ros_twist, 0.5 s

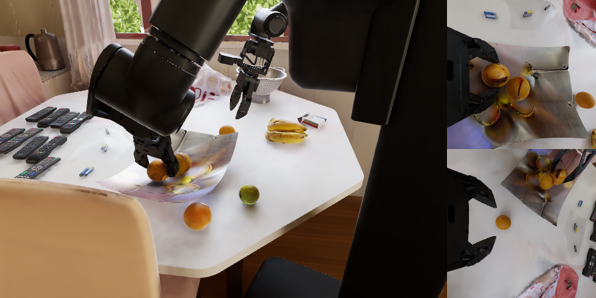R 334 -320 90, 26 23 -94, 66 -75 0, 82. L 396 38 31, 22 -31 -93, -97 -17 -18, 66. Camera -160 646 547, 43 -77 -48, -87 -48 0

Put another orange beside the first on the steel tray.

right_twist: {linear: {x: 0.000, y: 0.000, z: 0.000}, angular: {x: 0.00, y: 0.00, z: 0.00}}
right_gripper: {position: 0.083}
left_twist: {linear: {x: 0.002, y: -0.002, z: 0.002}, angular: {x: 0.00, y: -0.01, z: 0.00}}
left_gripper: {position: 0.078}
